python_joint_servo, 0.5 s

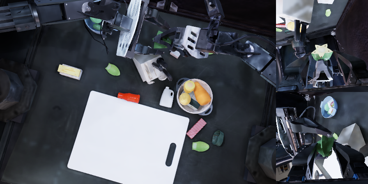R joints -37 1 19 55 28 7, 226 -5 226, 11 81 -58, 17 -59 -79, 35. L joints 36 5 14 -48 30 -105, 228 -8 228, 8 -79 -61, 98 -3 18, 55. Camera 8 7 804, 12 3 -99, 24 -97 1
right.servo_j([-0.644, 0.022, 0.334, 0.967, 0.490, 0.127])
right.gripper.move(0.035)
left.servo_j([0.628, 0.093, 0.253, -0.844, 0.524, -1.828])
left.gripper.move(0.055)

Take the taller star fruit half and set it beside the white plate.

right.servo_j([-0.651, 0.023, 0.333, 0.972, 0.490, 0.118])
right.gripper.move(0.012)
left.servo_j([0.728, -0.133, 0.339, -0.771, 0.692, -1.886])
